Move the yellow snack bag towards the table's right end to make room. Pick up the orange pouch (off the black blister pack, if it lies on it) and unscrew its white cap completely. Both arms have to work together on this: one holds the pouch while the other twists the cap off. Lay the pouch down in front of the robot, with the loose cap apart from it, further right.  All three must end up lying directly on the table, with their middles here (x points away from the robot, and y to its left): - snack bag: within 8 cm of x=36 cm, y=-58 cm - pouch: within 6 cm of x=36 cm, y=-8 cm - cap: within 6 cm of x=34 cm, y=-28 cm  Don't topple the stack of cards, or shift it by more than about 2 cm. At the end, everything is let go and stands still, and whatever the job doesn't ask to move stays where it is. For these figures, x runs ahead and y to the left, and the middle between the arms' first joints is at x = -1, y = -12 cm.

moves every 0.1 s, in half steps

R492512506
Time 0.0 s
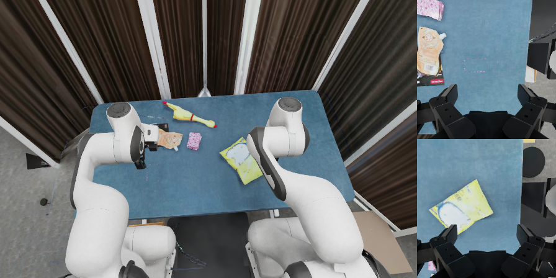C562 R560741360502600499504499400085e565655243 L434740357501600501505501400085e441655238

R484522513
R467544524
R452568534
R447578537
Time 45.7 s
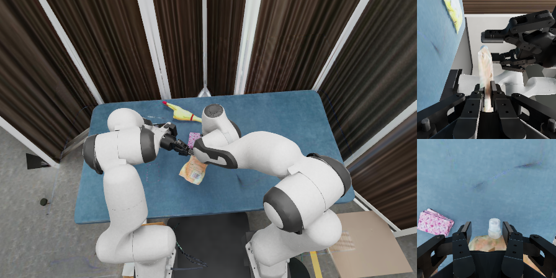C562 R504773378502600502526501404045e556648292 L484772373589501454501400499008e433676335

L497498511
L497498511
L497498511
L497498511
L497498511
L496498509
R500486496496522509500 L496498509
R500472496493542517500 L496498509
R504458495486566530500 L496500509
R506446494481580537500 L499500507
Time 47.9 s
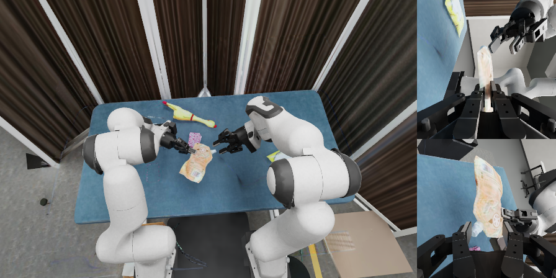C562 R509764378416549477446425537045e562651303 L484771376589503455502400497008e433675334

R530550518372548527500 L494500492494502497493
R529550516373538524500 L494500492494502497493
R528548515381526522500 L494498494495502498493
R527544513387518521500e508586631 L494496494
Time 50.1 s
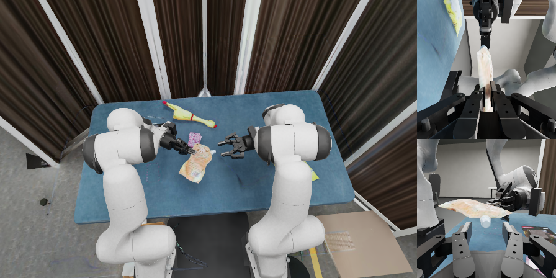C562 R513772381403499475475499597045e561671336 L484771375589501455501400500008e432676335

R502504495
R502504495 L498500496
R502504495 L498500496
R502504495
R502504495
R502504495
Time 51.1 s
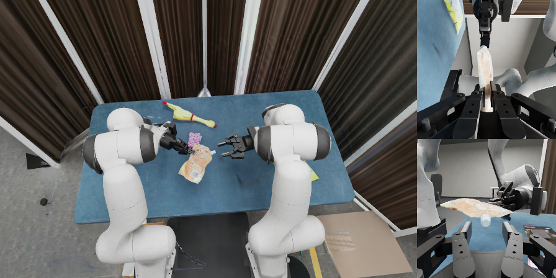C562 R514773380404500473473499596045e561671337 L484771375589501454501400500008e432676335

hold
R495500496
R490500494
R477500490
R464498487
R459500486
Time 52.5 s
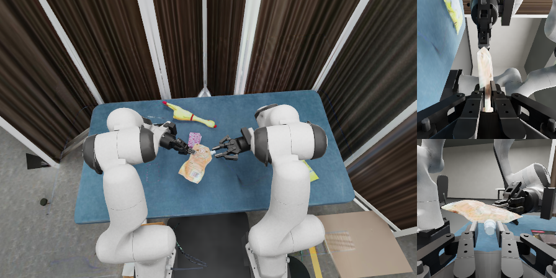C562 R507773377405498469469499595023e558671337 L484771374589501454501400500008e432676335

R489498506503512496473
R490498503503510496482
R490498503503510496482
R490498503503510496482
R490498503503510496490
R490498503503510496490
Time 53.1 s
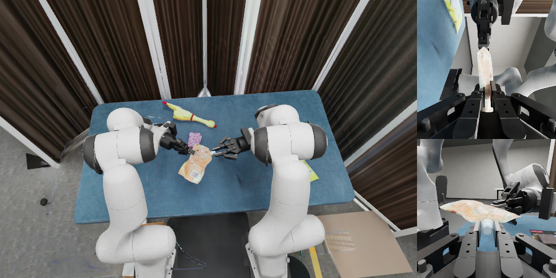C562 R506773377405498469469499595018e558671337 L483771374589501453501400500007e432676335

R492498502503510496490
R494498501503508496490
R496498500546506510490 L503502501
R497498499589502523490 L504502500
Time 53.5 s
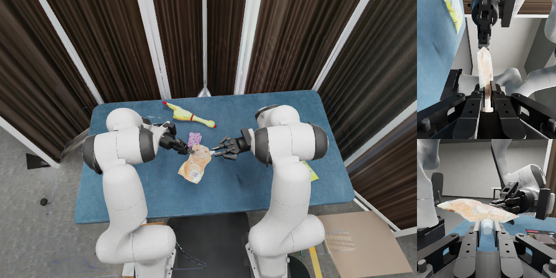C562 R506773378404500472472490596018e558670336 L483771375589501454501400500007e432676335

R497498499624502534490 L504502500
R497496499640500539490 L504502500
R497496499646500541490 L505500502
R498494501648500540490 L505500502
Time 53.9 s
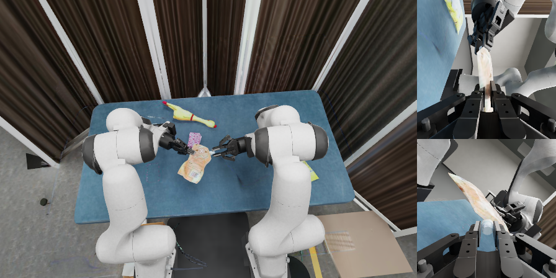C562 R506773378404501472480427566018e559670335 L483771375589501454501400500007e432676335

R498494501648500540490 L507500501
R498492501648500540490 L507500501
R498492501650498541490 L507500501
R497492499650498541490 L509500500
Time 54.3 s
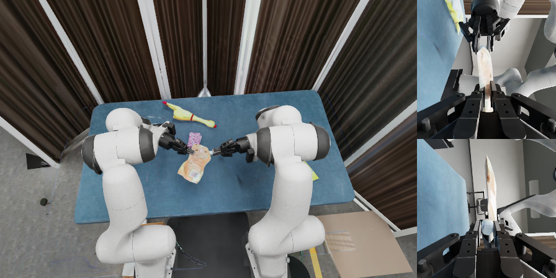C562 R506774378404502473499400498018e560670335 L482771375589501454502400500007e432676335

R496490497650498541490 L509500500
R494490497650496541490 L509500500
R494490497651496538490 L508500498
R493490495651496538490 L508500498
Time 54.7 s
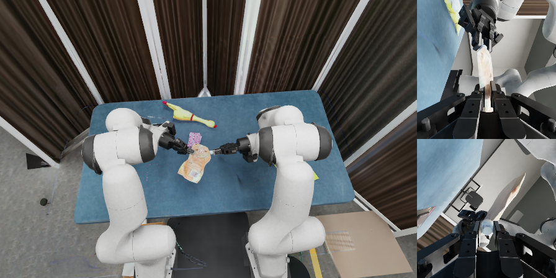C562 R506773378403502476516431430018e561670336 L483771375589501455501400500007e432676335

R493490495651494538490 L508502498
R493490495651494538490 L508502498
R497490495609494526490e520490492 L508502498
R500488496564494514490e520492492 L508502498
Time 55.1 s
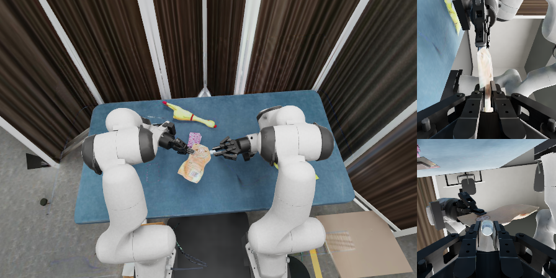C562 R507774378403501477522491403018e563670336 L483771375589501454501400500007e432676335

R510488497531494506490 L508502498
R518488500517494502490 L508502498
R528488501512494501490 L505502497
R531490504509494500490 L503502496
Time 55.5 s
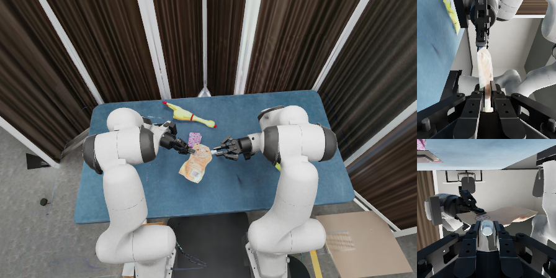C562 R508773378403502477523498403018e565670335 L484771375589501454501400500007e432676335

R532490506509494500490 L498504496
R533492507507494501490 L495504498
R529492507507494501490 L492504497
R531492508507494501490 L492504497
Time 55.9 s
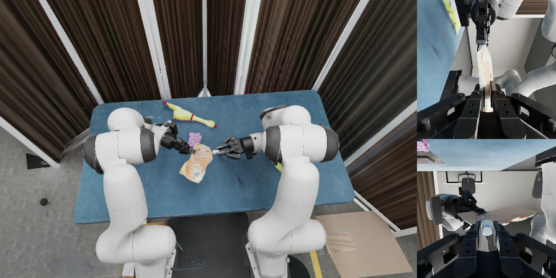C562 R511773379403503477523498403018e566670335 L485771375589501454501400499007e433676335

R531492508505494502490 L492504497
R533492507506494503490 L492504497
R531490506506494503490 L492504497
R528490506506494503490 L492504497
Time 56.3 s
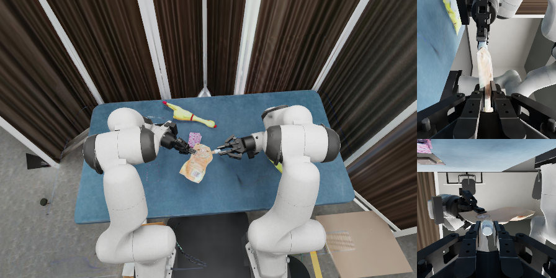C562 R513773379403504477523499403018e567670335 L485771375589501454501400499007e433676335

R522490504505494504490 L492504497
R520490503505494504490 L492504497
R517490502505494504490 L492504497
R516490501505494504490 L492502497
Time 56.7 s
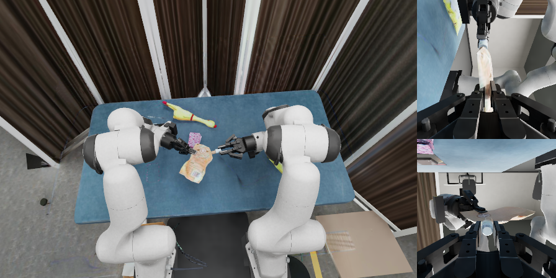C562 R513773380403504478522499403018e567670335 L484771375589501454501400500007e433676335

R515490499505492504490 L493502499
R515490499505492504490 L494502501
R514492497505492504490 L494500501
R514492497503492505490 L496500502
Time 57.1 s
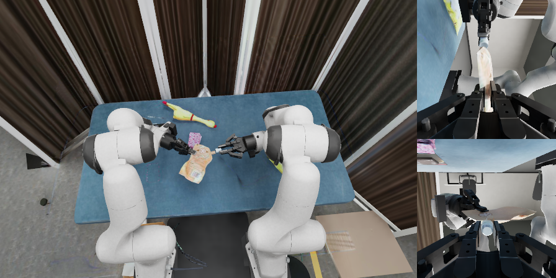C562 R513773380403504478522499403018e567670335 L484771374589501455501400500007e432676335

R513492495503492505490 L496500502
R513492495503492505490 L496500502
R513492495503492505490 L496500502
R513492495503492505490 L496500502
R515492494503492505490 L496500502
R513496495502494504490 L496500502
R512500496 L497500504
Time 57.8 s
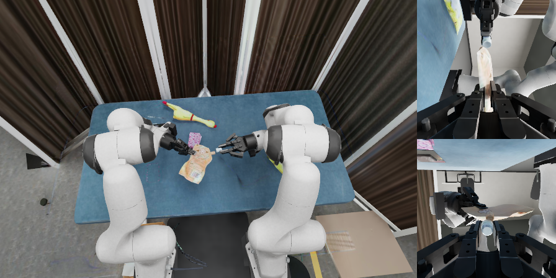C562 R514772380403503476524500403018e567670335 L484771374589501454501400500007e432676335

R509502495 L497500504
R508504494 L497500504
R508504494 L497500504
R508504494 L499500503
R509502495 L500500504
R509502495
R507504496
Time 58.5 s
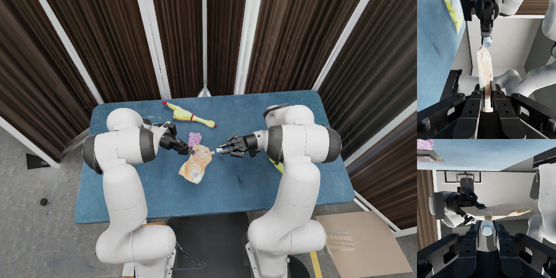C562 R515772380403503476524500403018e568670335 L484771374589501454501400500007e432676335

R505504497
R504504498
R504504498
R504504498
R504504498
R504504500
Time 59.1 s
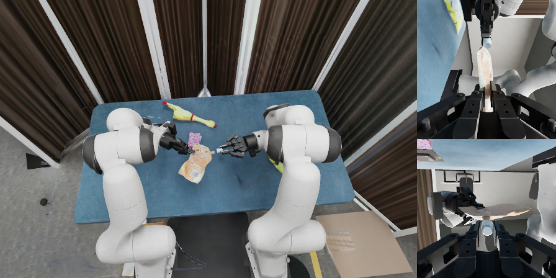C562 R515772380403503475525501403018e568670335 L484771375589501454501400500007e432676335

R503504501
R503504501
R503504501
hold
hold
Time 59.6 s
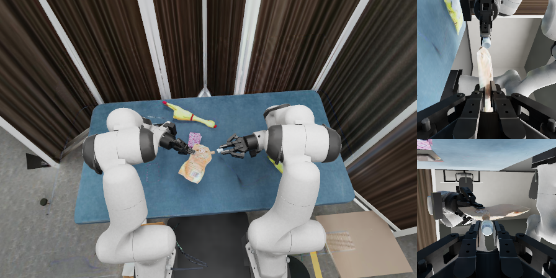C562 R515772380403503475525501403018e568670336 L484771375589501454501400500007e432676335

hold
hold
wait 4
R503504496503500492490
R506510494505500484490
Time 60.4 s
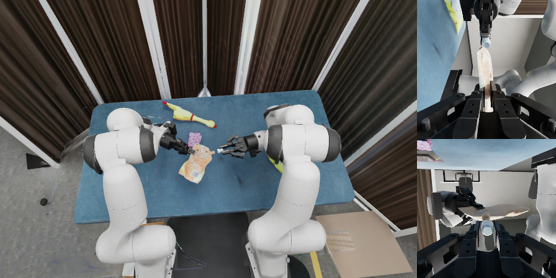C562 R516773380403503475526501403018e568670336 L484772375589501454501400500007e432676335

R511520490509500470490
R513528486513502457490
R515526481515502447490 L499502498
R513520473518502443490 L499506498501500502493
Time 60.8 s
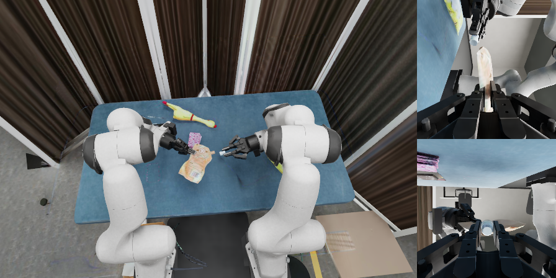C562 R519780379406521474527502404018e566667333 L484772375589501454501400500007e432676335

R513514468515504442490 L500516500504500507493
R514512466514506441490 L502526499508500511493
R515514465512506442490 L502534499510500515493
R517514464512506442490 L503538496511500517493
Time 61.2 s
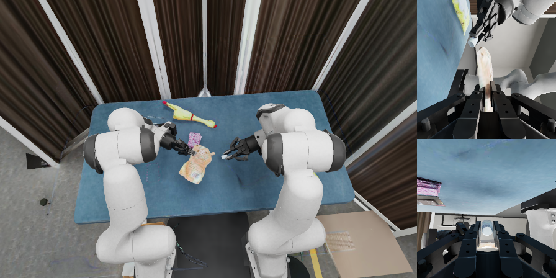C562 R522785377415547476529503404018e563660322 L484775375588507454506400498007e433676335

R517516464513508443490 L502538495511500517493
R520518465513508443490 L501538493512500519493
R520518465514508445490 L500536491512500519493
R522518464514508445490 L499536489512500519493
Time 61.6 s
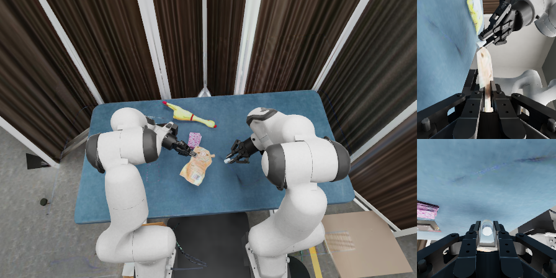C562 R525790374431570480530502405018e561654313 L484782376587517454515401493007e435676335

R520516465514508445490 L498534488512500519493
R520516465514510445490 L497532486512498519493
R520516465517510446490 L494532485512498519493
R520516465517510446490 L494530485513498520493
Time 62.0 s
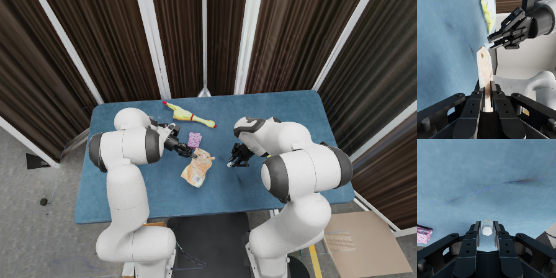C562 R528795372453587485530500405018e559652306 L485789376585526454524403489007e437676335

R522516464518510448490 L493528483515498519493
R524516465518510448490 L494526485515498519493
R525514466519510449490 L493524483515500519493
R525514466520510449490 L492524484513500520493
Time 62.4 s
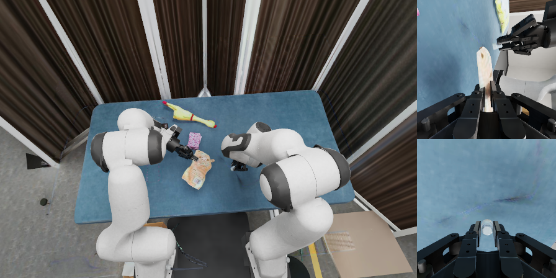C562 R532800369479597491531498405018e557651302 L485795376582536455532407484007e439675335

R522516468520508453490 L492524484513500520493
R518516470521508458490 L492524484512498519493
R510520477517510473490 L492522484510498515493
R504524482513510486490 L489516483508498511493
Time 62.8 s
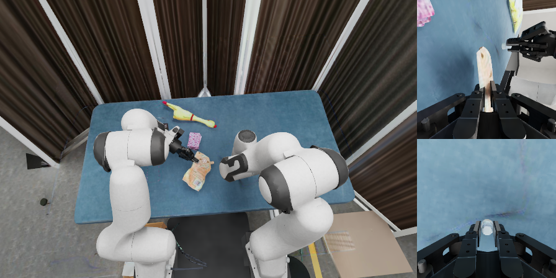C562 R536804365501600498531498405018e556651302 L486800376579544457539410480007e441675334

R499526489509510495490 L490512485506498508493
R497522495508508498490 L488504486506498506493
R496524497507508501490 L489504488505498504493
R496524500507510501490 L489506488
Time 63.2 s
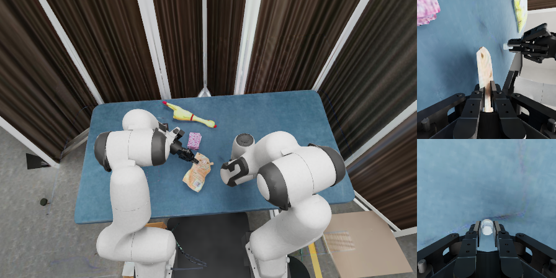C562 R536807364503600499531498405018e555652304 L485802376578546457541411479007e441675334

R496524500505510502490 L490508489
R496522500505510502490 L492510489
R496522500505508502490 L492512489
R495520503505508502490 L493514490
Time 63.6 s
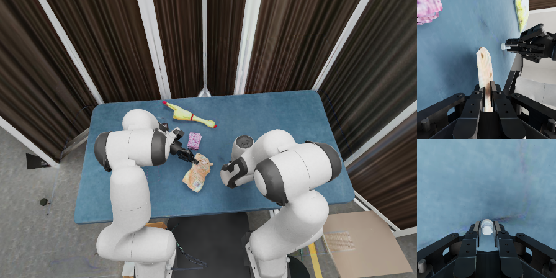C562 R536810364503600499531498405018e554653307 L485803376578547458541412478007e441675334

R493514504505508502490 L493512490
R493510504505508502490 L494510492
R494504506506508503490 L494506492
R494504506506508503490 L494506492
R494504506506508503490 L494506492
R494504506506508503490 L494506492
R494504506506508503490 L494506492
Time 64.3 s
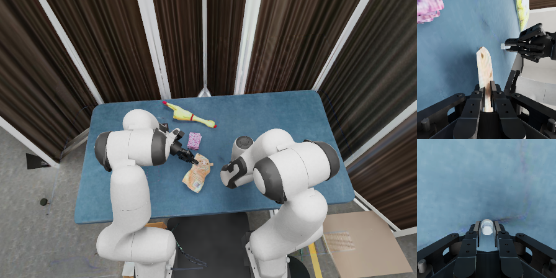C562 R536811364503600499531498405018e554653308 L485804375577547457541412478007e441675334

R494504506506508503490 L494506492
R494504506506508503490 L494506494
R494504506506508503490 L494506494
R494504506506508503490 L494504494
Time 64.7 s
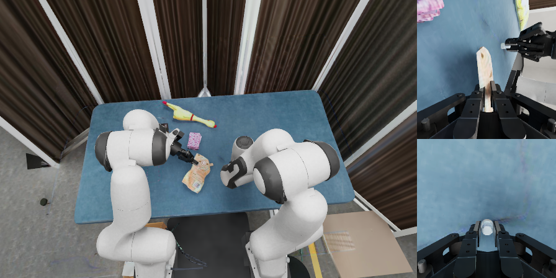C562 R536811364503600499531498405018e554653308 L485804375578547458541412477007e442675334

R494504506506508503490 L495504496
R494504506506508503490 L495504496
R494504506506508503490 L495504496
R494504506506508503490 L495504496
R494504506506508503490 L495504496
R494504506506508503490 L495504496
R494504506506508503490 L495504496
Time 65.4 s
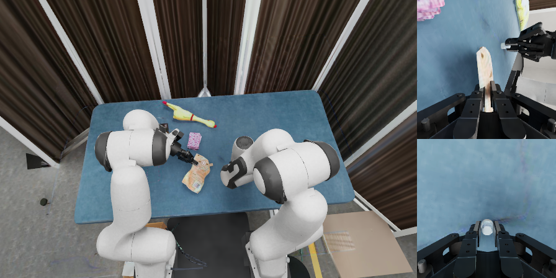C562 R536811364503600499531498405018e554653308 L484804375578547458541412478007e442675334

R494504506505508502490 L496504497
R492504506505508502490 L499504498
R492504506505508502490 L500504500
R492504506505508502490 L500504500
R492504506505508502490 L500504500
R492504506505508502490 L500504500
R492504506505508502490 L500504500
R492504506505508502490 L500504500
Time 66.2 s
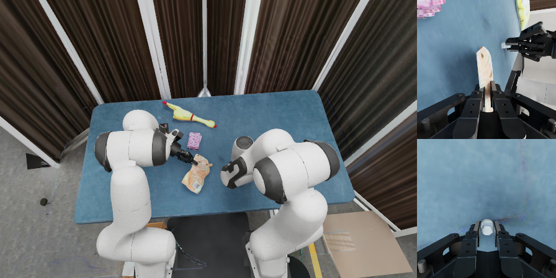C562 R536811364503600499530498405018e554653308 L484804374578547459542412478007e442674334

R494504506505508502490 L500504500
R492504506505508502532 L500504500500500500529
R492504506505508502532 L500504500500500500529
R492504506505508502532 L501504502500500500529
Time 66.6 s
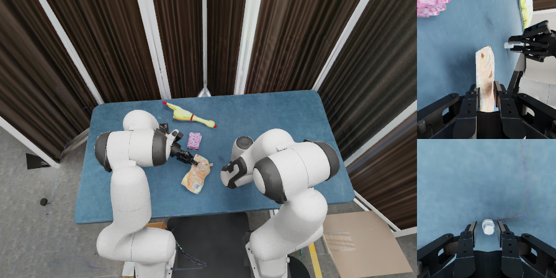C562 R536811364503600500530499405035e554653309 L483806374577549460544413477025e442674334

R493504504505508502521 L504496500498502496517
R495504503505508502508 L507486505499502494500
R496502500503506501500 L507482510499502494500
R496502497 L507482510498502492500
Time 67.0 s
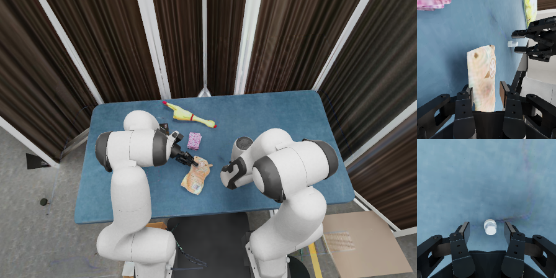C562 R536811365502600501529500404050e553654309 L483807373576550460545414477036e442674334

L507480510498502492500
R497498499 L507480510498502492500
R497498499 L507480510498502492500
R497498499 L507480510498502492500
R497498499 L507480510498502492500
R497498499 L507480510499502494500
L507482510499502494500
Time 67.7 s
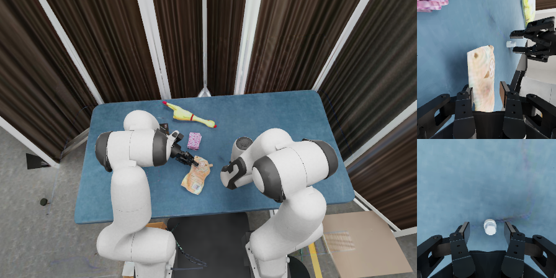C562 R536812365502600501528500404050e553654309 L484806374577550459544413477036e442674334

R497492499 L501488511504502503500
R499486498 L497494511505502509500
R499464498 L492498511509502518500
R499444498 L488500511513502525500
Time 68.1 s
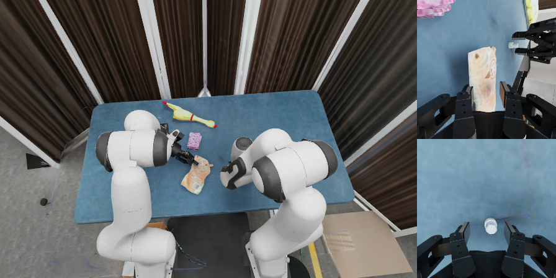C562 R535811365502600501527501404050e553653308 L483807375575553460547415475036e443674333

R501414497 L485498510514500527500
R501390493 L484494504513500525500
R502394490 L485490497510500519500
R502388487 L477488499507500514500
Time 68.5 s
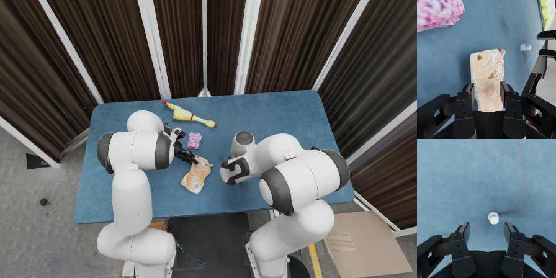C562 R535801366502600501526501404050e557650299 L482808377568563463556423470036e445671330

R505386484 L470488502505500509500
R508404480 L471490504503500505500
R508416480 L463486508
R508428480 L460480514
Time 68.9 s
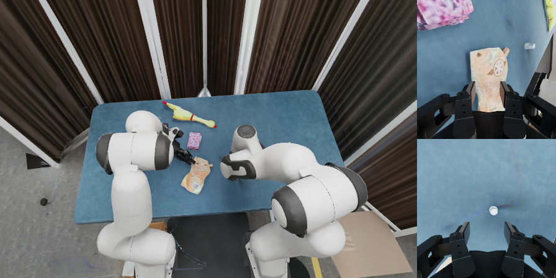C562 R534789367501600502526501404050e562647287 L478808378566566464558425469036e445670329

R509450479 L456452519
R509466479 L454426524
R509478479 L463424520
R509484479 L468420517
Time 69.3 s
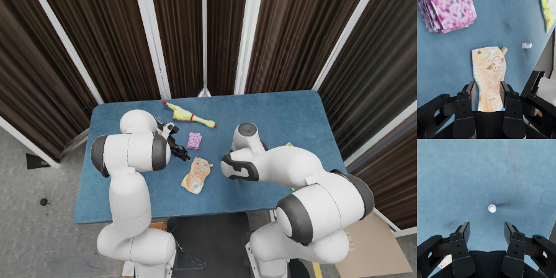C562 R534786366502600501526501404050e564647282 L472801382566567465559425469036e443668327

R509486482 L473428512
R505488488 L475436509
R503490494 L479444507
R504494498 L480454504
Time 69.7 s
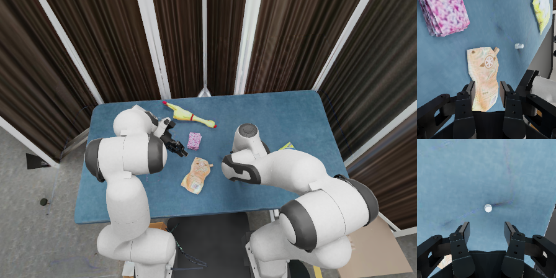C562 R535784364502600501527501404050e565647279 L469793383566567465559425469036e441664323

L483460502
R502500504 L485466501
R502502504 L485468501
R502502504 L485468501
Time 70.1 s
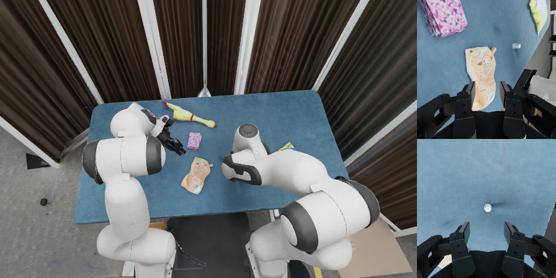C562 R535784364502600502527501404050e565647278 L468790384566567465559425469036e441663322

R502502504 L486468503
R502502504 L486468503
R503502505 L488474502
R503502505 L490478498
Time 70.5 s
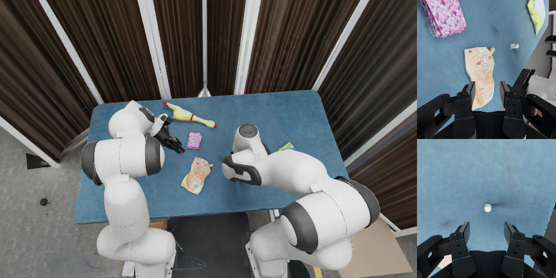C562 R535784364502600502527501404050e565647278 L467787385566567465559425469036e440663321

R503502505 L492484497
R502502504 L494486497
R502502504 L494486497
R500502504 L494486497
R500502504 L494486497
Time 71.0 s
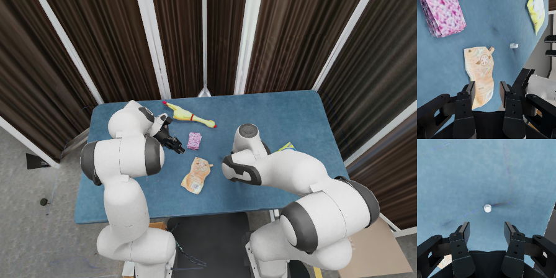C562 R535784364502600502527501404050e565647278 L466787385566566465559425469036e440662321

R500502504 L494488497
R500502504 L496490500
R500502504 L500494500
R500502504 L502498499
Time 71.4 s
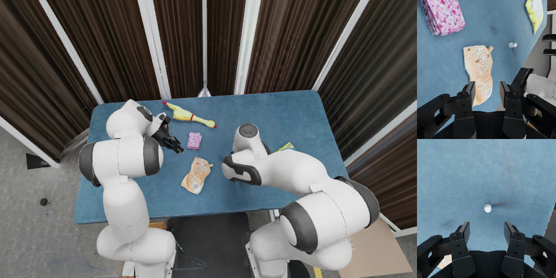C562 R535784364502600502527501404050e565647278 L465785384566566465558425469036e439662320

R500502504
R500502504
R500502504
R499502503
R499502503
R499502503
R499502503
R497502504
R497502504
